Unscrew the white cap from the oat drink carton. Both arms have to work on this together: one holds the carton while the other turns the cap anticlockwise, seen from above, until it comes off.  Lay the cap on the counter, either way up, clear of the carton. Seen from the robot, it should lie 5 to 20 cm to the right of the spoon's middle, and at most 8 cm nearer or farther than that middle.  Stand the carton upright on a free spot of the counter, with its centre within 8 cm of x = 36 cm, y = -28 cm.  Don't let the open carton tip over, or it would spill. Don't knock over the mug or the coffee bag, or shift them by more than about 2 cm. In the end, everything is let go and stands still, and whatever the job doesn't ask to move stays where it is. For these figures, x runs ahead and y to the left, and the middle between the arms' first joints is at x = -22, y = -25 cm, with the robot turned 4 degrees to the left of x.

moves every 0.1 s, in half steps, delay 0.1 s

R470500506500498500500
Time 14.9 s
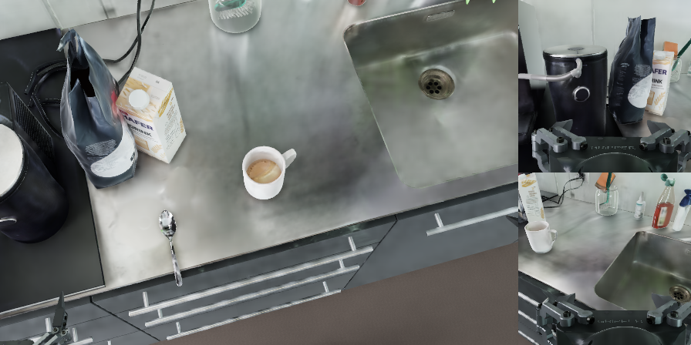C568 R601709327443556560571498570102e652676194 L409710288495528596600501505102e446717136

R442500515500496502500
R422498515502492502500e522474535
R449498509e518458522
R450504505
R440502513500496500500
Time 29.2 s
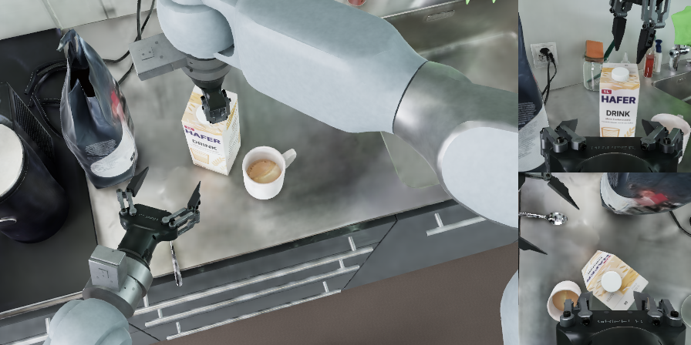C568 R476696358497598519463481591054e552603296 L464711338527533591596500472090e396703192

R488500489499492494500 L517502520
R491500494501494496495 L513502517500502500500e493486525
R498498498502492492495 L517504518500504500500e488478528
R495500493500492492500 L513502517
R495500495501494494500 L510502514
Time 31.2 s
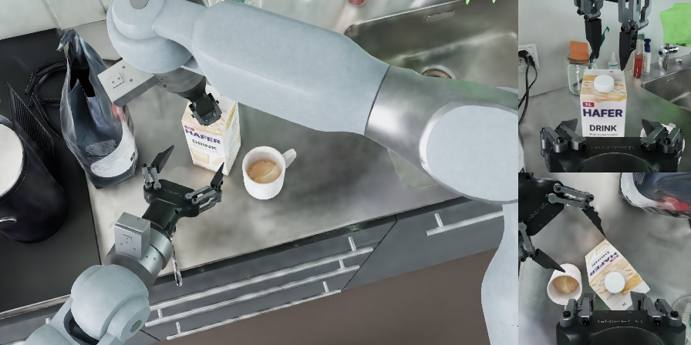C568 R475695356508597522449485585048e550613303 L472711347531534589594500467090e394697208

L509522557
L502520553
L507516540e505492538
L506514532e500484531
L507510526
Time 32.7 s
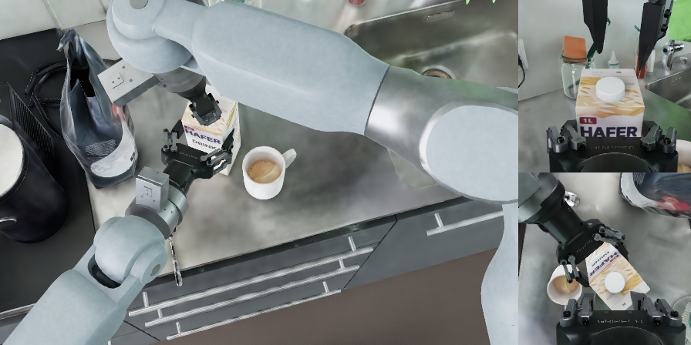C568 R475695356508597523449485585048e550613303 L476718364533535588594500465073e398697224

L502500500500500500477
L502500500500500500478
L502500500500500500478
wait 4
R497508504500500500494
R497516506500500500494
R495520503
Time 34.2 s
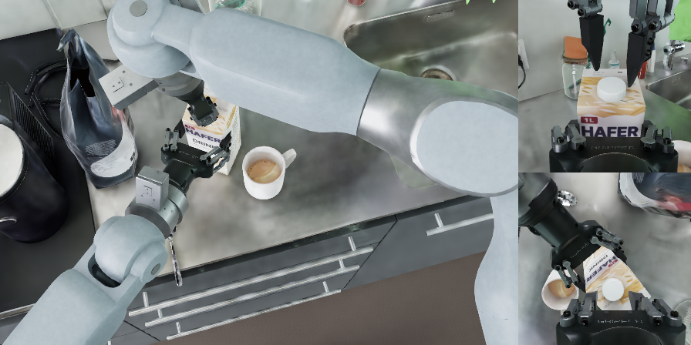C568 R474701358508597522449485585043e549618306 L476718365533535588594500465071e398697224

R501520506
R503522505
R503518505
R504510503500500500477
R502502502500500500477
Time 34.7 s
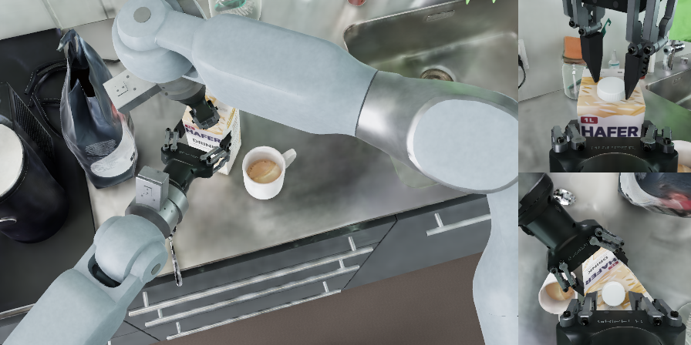C568 R474705359508597522449485585036e549620307 L476718365533535588594500465071e398697224

R500500502500500500483e497492495
R500500500498500500489
R502500500500500500489
R500500500500500500489
R500500498496460491490
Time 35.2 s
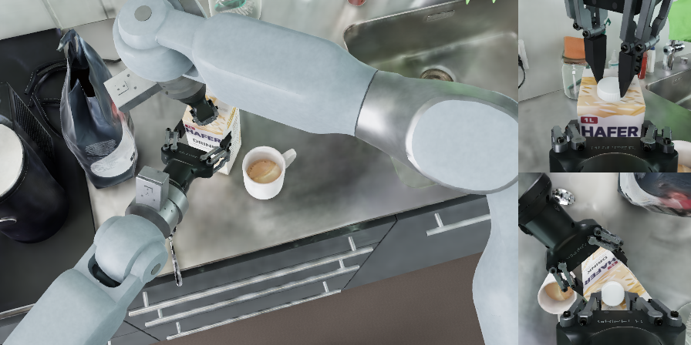C568 R474705359508597522449485585031e549619307 L476718365533535588594500465071e398697224

R500500500493418482490
R500500500494406478490
R500500500494406478490
R500500500492406478490
R500500500492406478490
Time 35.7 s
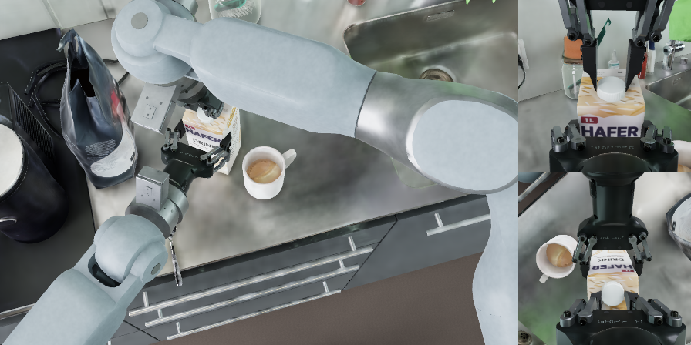C568 R474705359508597522402504519031e549620307 L476718365533535588594500465071e398697224

R500500500492406480490
R498500500492406480490
R498494500496448489490e501492496
R496486497498488498490
R497478495
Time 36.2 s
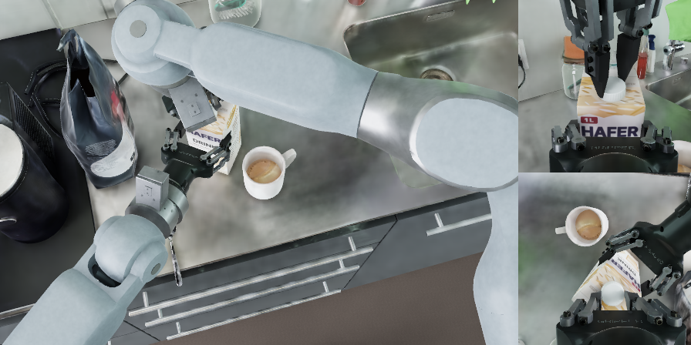C568 R474704358508597522409516461031e550620307 L476718365533535588594500465071e398697224

R497476495
R495478495
R494478497
R496486497
R496492499
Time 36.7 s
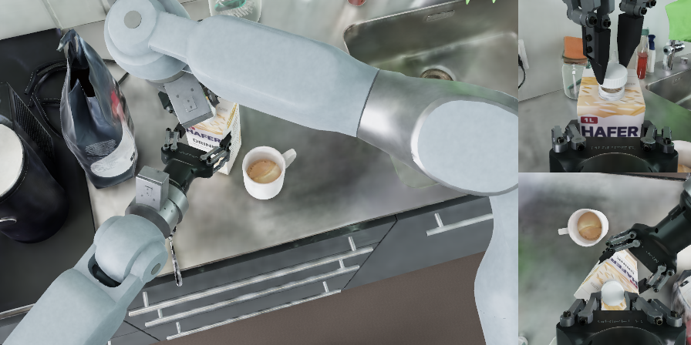C568 R474699357508597522409516462031e549618306 L476718365533535588594500465071e398697224

hold
hold
hold
hold
R513498484498506502490 L500500500500500500522
R528494469495512503490 L500500500500500500522
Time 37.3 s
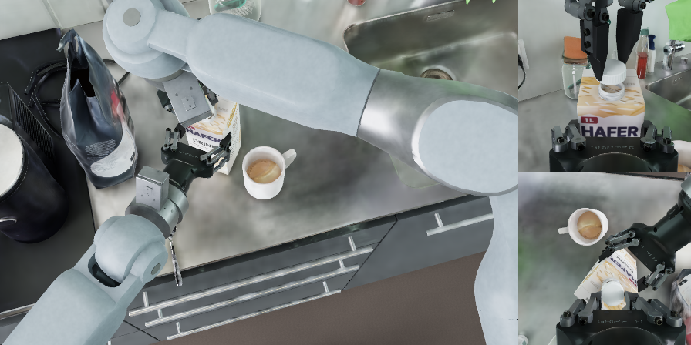C568 R474699356508597521408516463031e551616305 L476718365533535588594500465073e398697224

R545490458495518505490 L500500500500500500518
R550492451495520505490 L496500501500500500505
R543496457495516505490e546462484 L496500501e493484503
R539500455493516505490e540460481 L486490479e481476480
R548502450493522503490 L474478454
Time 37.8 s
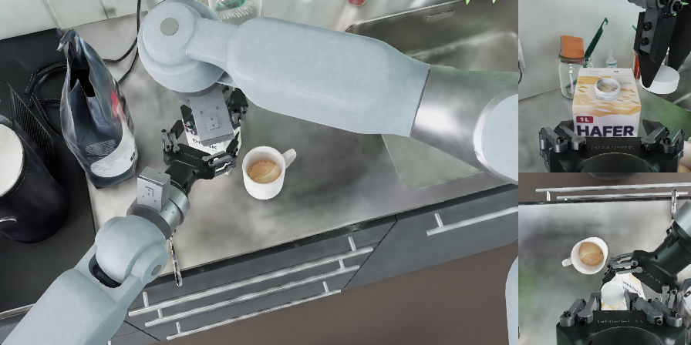C568 R484698345506599514403509478031e562610304 L476718363533535588594500465091e396695221

R546506452493520503490 L482474448
R535516454493518505490 L482478444
R529526455493520505490e531478486 L473480440
R530532453493520505490e527478485 L467478439
R524544462495520503490 L464482442
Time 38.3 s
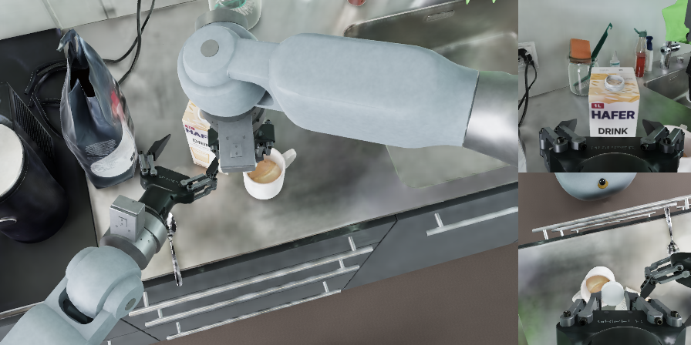C568 R492703333504600507400504497031e571606302 L468713349533535588594500465091e390688208

R514556468493518503490 L455486447
R510560469493516503490 L452490452
R505566476493516503490 L457490459
R499572482495514503490 L462492464
R497576485495512503490 L464492465
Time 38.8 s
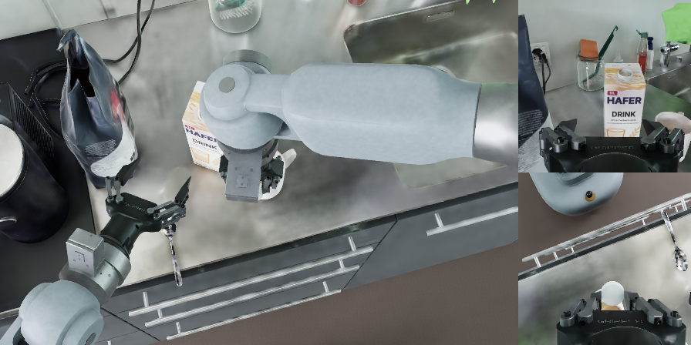C568 R493718327500600502401500512031e573609305 L457710337533535588593500464091e387678192

R498576487496506501490 L469494472
R499576494e494554533 L476494477
R499576494498502500490e495560536 L479496480
R496546489 L488496488
R497546493 L492498490
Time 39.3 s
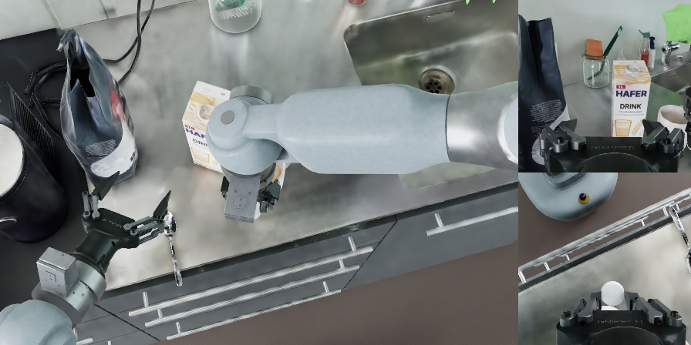C568 R493735325500600499401500515031e571619311 L450709332533535588594501465091e386672183

R496560501 L494496491
R503574496e491558525 L490498490
R502564498e497558524 L493498493
R499556496 L493498493
R498538500 L497498495
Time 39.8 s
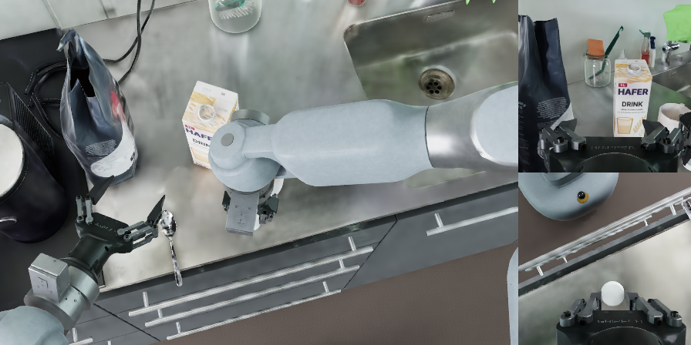C568 R492749325500600500401500515031e570628315 L448709330533535588593500464091e386670181

R500524500
R500510502502502500515e505522507
R500504502500502500515e507518507
R500504498498500500512
hold
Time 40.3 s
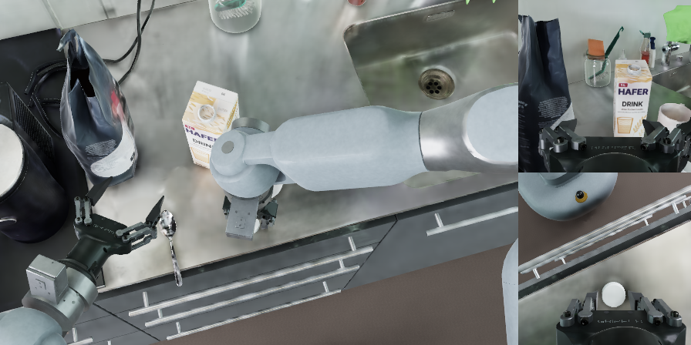C568 R492752324500600500401500516044e570632316 L448709330533535588593500465091e386669181

hold
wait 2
R500478502
R500456500
R497432504
R500426502e526476493
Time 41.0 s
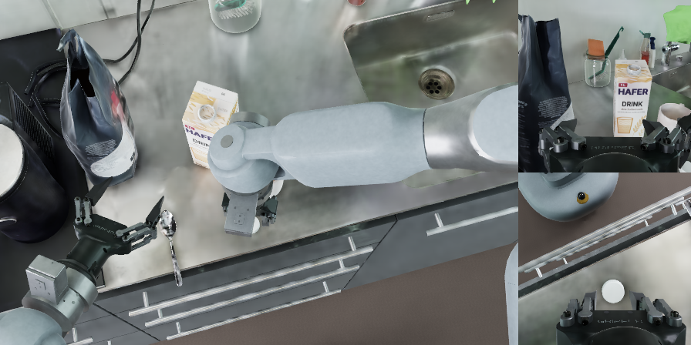C568 R493745324501600499401501516045e571630315 L448709330533535588593500465091e386669180

R497428504e524478492
R496452501
R498460502
R500462500
R498460502
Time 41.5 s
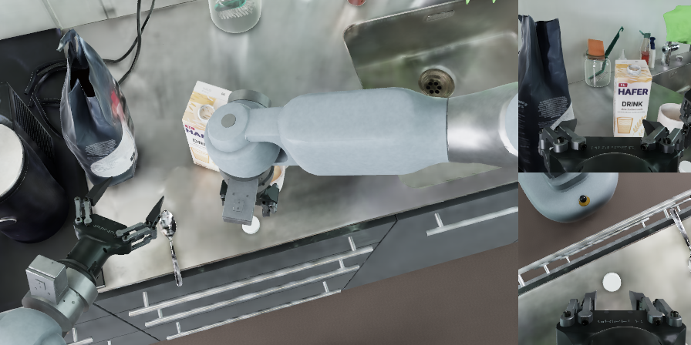C568 R493733324500600499401501516045e574625314 L448709330533535588593500465091e386669180

R500468502
R500474502
R500480502
R500482502
R500486502e496478489
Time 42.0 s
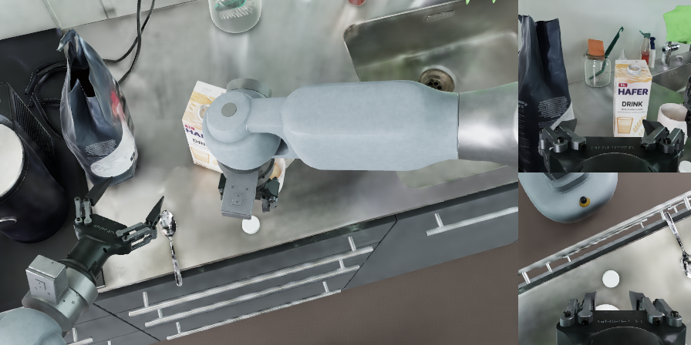C568 R493727324500600500401500515045e575622312 L448709330533535588593500465091e386669180

R498486502e494476489
R499488504
R500488502
R502490502
R500492502
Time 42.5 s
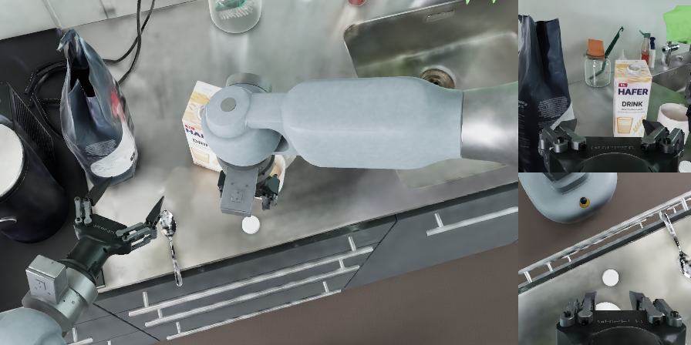C568 R492724324500600500401500515045e575619311 L448709330533535588593500465091e386669180

R500496502
hold
hold
hold
hold
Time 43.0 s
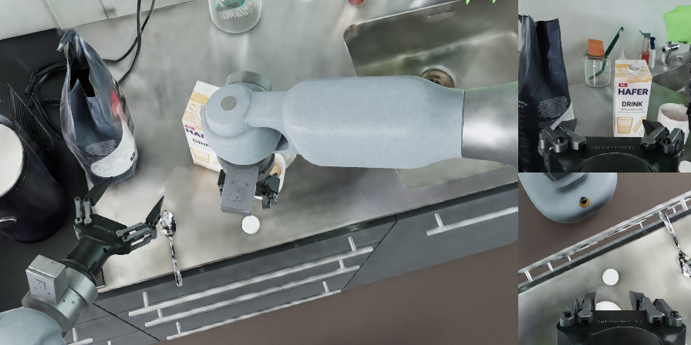C568 R492724325500600500401500515045e575619311 L448709330533535588593500465091e386669180

hold
hold
hold
hold
hold
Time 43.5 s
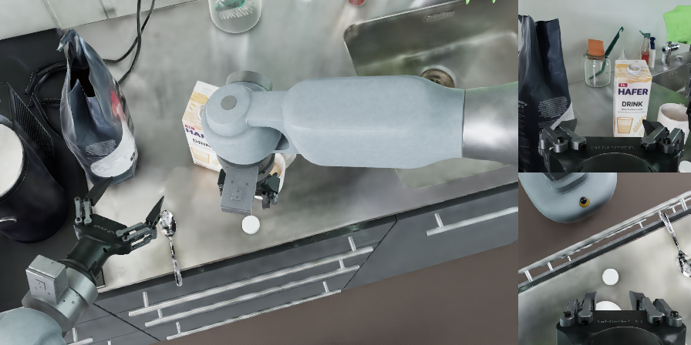C568 R492724325500600500401500515045e575619311 L448709330533535588593500465091e386669180

hold
hold
hold
hold
hold
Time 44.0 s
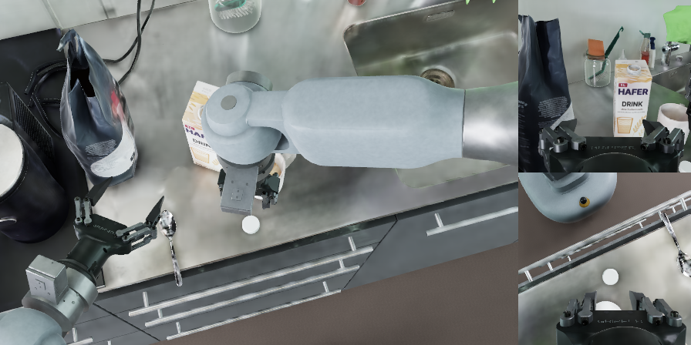C568 R492724325500600500401500515045e575619311 L448709330533535588593500465091e386669180

done
